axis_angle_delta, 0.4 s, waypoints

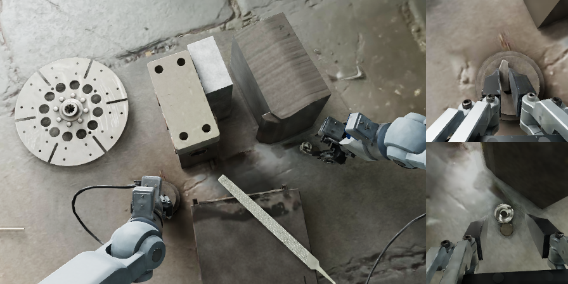R 396 -270 53, 32 38 -87, 76 -65 0, 46. L 397 119 33, 48 -17 -86, -33 -94 0, 11. Camera 141 58 1331, 25 -7 -97, -28 -96 0

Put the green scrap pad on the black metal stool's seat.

right position: 0.0 0.0 0.0; rotation: 0.89 -0.20 -0.42 0.1; gripper: 4.7
left position: -0.8 -0.4 9.0; rotation: -0.09 -0.12 -0.99 3.1; gripper: 0.0
